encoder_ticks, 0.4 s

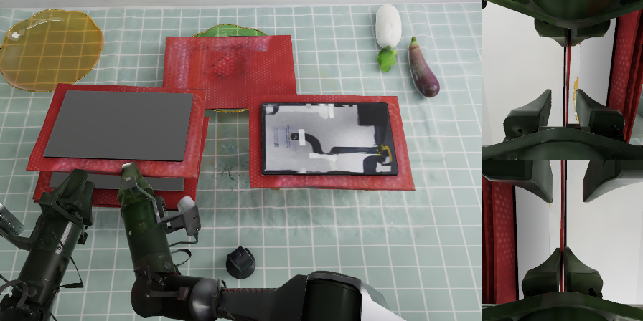R joints 78 131 -91 76 -60 40, 300 200 157, 94 33 -12, 13 0 99, 3. L joints 15 62 -1 33 -54 -111, 276 278 167, 98 -16 -12, -12 0 -99, 30. Camera -8 1 813, 45 2 -89, 1 -100 -2
2934,3538,1009,2915,1367,2502,3,2224,2758,2032,2423,1435,787,30

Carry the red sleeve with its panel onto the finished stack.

2934,3537,1009,2915,1367,2502,0,2229,2768,2032,2426,1427,789,31
